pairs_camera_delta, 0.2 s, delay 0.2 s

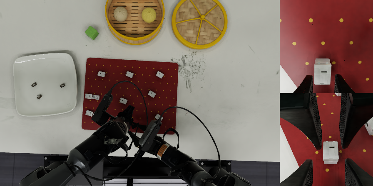R -24 129 650, -73 -41 54, 52 -85 5, 29. L -58 105 646, 4 2 100, 50 -87 0, 20. Camera 696, 1 -5 -100

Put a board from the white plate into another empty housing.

R: position x=-64 y=-19 z=-9 rotation rx=+0.6 ry=-1.2 rz=-7.7 grip=+1 | L: position x=-66 y=-27 z=-11 rotation rx=+0.2 ry=-0.6 rz=-12.5 grip=+1
